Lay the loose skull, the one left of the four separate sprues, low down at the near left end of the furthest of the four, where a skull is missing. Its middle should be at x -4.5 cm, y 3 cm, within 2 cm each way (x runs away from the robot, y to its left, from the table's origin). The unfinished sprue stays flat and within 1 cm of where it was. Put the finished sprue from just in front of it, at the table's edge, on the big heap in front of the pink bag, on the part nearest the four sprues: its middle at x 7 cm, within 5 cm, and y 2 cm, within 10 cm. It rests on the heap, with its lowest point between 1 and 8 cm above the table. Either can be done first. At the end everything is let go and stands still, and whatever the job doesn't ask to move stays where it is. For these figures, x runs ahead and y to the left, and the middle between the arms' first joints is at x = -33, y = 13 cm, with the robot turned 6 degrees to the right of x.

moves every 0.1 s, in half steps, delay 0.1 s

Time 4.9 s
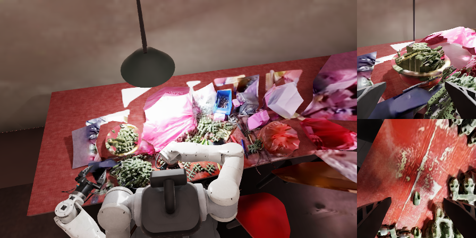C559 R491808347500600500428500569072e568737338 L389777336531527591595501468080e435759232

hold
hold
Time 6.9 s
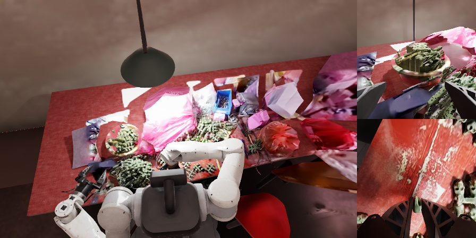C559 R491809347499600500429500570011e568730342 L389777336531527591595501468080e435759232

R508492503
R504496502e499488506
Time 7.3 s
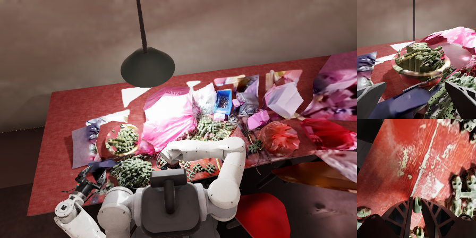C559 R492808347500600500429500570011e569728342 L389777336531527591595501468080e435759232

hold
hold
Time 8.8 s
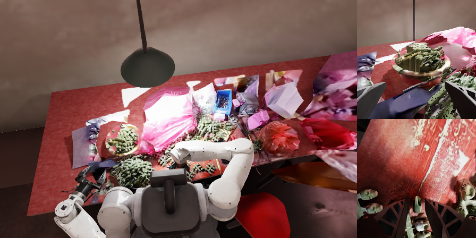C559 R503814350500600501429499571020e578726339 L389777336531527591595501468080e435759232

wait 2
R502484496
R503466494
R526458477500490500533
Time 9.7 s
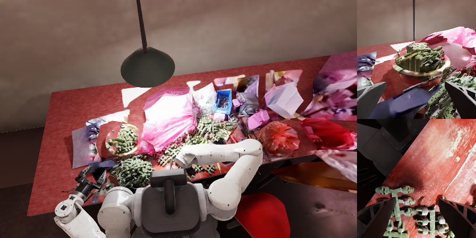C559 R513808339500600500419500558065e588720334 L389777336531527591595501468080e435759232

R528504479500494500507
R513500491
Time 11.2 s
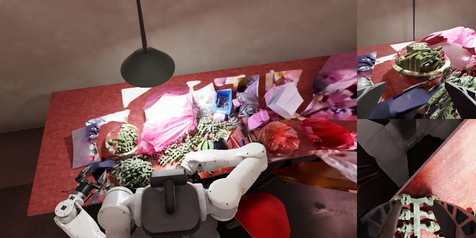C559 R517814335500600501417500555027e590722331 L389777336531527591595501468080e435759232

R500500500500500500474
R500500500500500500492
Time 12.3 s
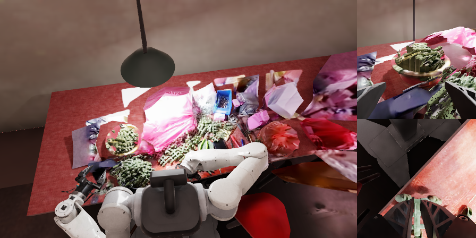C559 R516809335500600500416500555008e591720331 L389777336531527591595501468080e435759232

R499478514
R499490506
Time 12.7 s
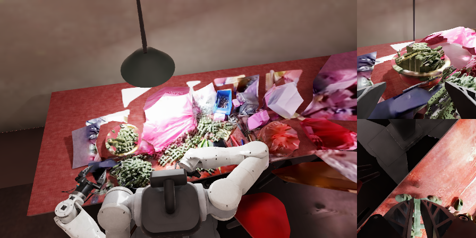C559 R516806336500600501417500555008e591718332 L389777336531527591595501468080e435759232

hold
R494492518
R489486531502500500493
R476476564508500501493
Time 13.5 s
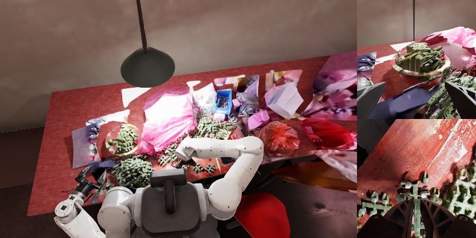C559 R508801358500600508417496556008e583716338 L389777336531527591595501468080e435759232

R459498584510498501493
R465504571508500501493e455492528
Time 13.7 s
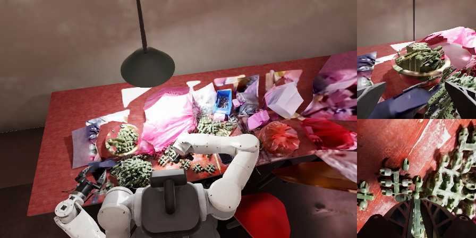C559 R505801366500599511417494556008e579716341 L389777336531527591595501468080e435759232

R470510559506500501493e460494522
R482522538
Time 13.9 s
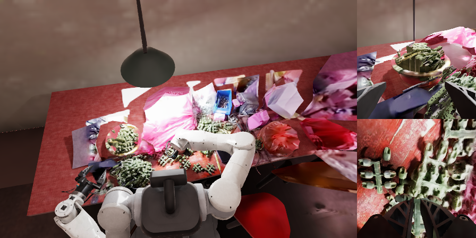C559 R502802373500599513417492556008e575716343 L389777336531527591595501468080e435759232

R490532519
R496532504
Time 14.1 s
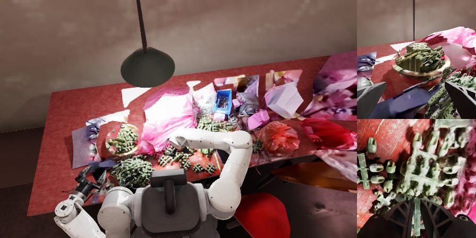C559 R501805375500599514417492556008e573717344 L389777336531527591595501468080e435759232

R498524500
R498514498
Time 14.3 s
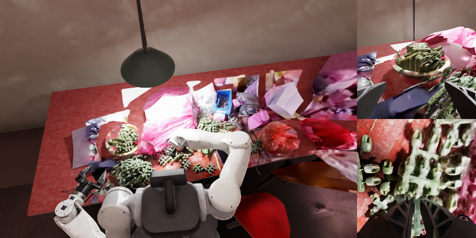C559 R501806376500599514417492556008e572718344 L389777336531527591595501468080e435759232

R500510498
R500508496
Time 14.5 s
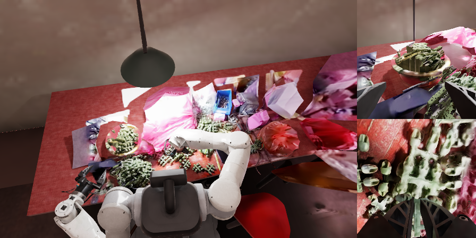C559 R500807376499599514417492556007e572718344 L389777336531527591595501468080e435759232

R500508496
R502508496
R502508496
R502508496
R502508496
R502508496
R502506496
R502506496
R502506496
R502506496
R502504496500498498514
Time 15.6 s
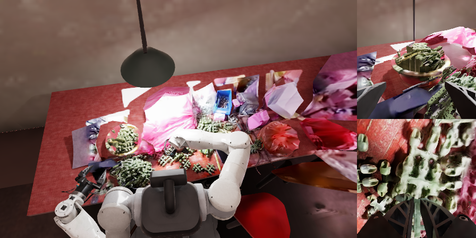C559 R500807376499599514417491555008e572718344 L389777336531527591595501468080e435759232

R502504496500498498514
R498498498500500500510
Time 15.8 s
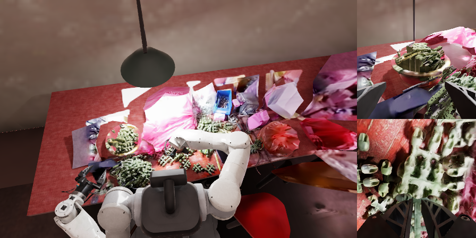C559 R501808375500599514417492555019e572718344 L389777336531527591595501468080e435759232

R496494500
R498480498
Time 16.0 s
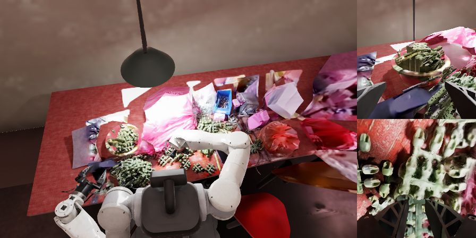C559 R501808375500599514417492555020e572718344 L389777336531527591595501468080e435759232

R498468496
R503440494502502500522
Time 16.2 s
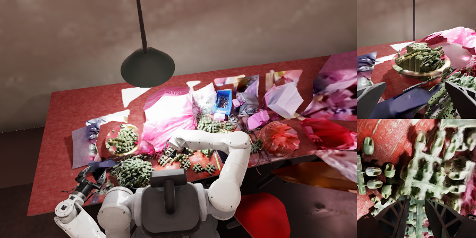C559 R501806374500599513416493554020e573717344 L389777336531527591595501468080e435759232

R505422488502502500522
R507422491504502502539
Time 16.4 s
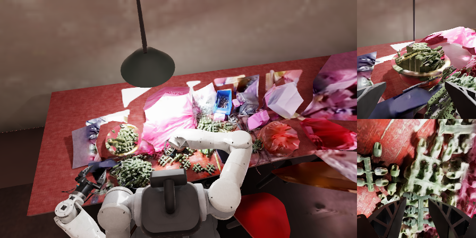C559 R501799372500599513416493554040e575714344 L389777336531527591595501468080e435759232

R509432489504502500529
R509450493502502500526e512458499
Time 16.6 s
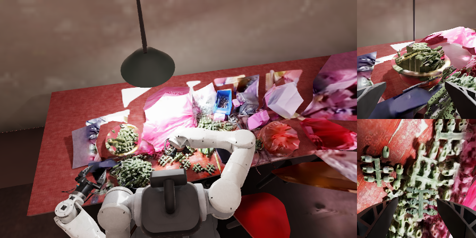C559 R502792370500599513416493555067e576711343 L389777336531527591595501468080e435759232

R504464498502502502513e508460501
R503476506504502500507
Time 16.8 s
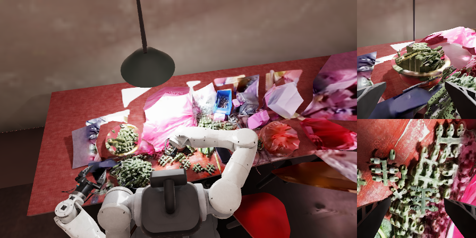C559 R503789369500599513416493555078e577708343 L389777336531527591595501468080e435759232

R499488506
R500494504
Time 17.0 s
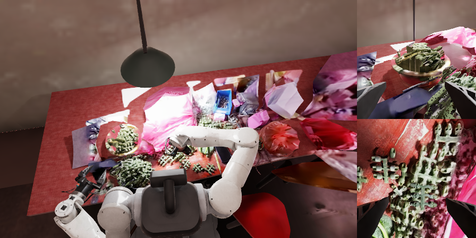C559 R503788369500599514417492555079e578706343 L389777336531527591595501468080e435759232

R500496502
R500496502
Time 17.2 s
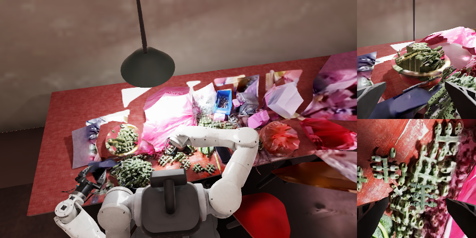C559 R503788369500599514417492555079e578706343 L389777336531527591595501468080e435759232

R500496502
R500496504
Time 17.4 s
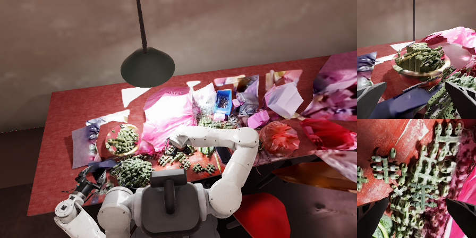C559 R503788369500599514416492554079e578706343 L389777336531527591595501468080e435759232

R500496504
R500496502
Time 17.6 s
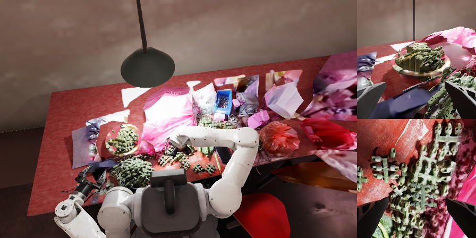C559 R503788369500599514417492555079e578706343 L389777336531527591595501468080e435759232

R500496502
R500496504
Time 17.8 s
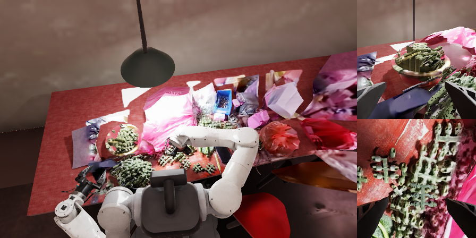C559 R503788369500599514417492555079e578706343 L389777336531527591595501468080e435759232

R500496504
R500496502
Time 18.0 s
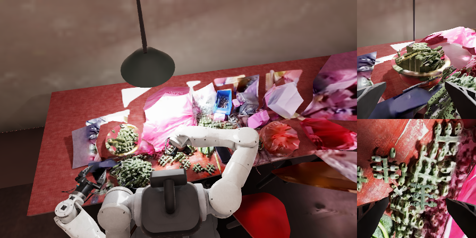C559 R503788369500599514417492555079e578706343 L389777336531527591595501468080e435759232

R500496502
R500496502
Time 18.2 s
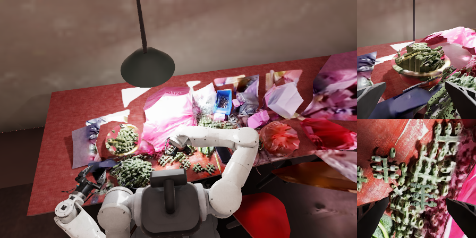C559 R503788369500599514417492555079e578706343 L389777336531527591595501468080e435759232

R500496504
R500496502
done
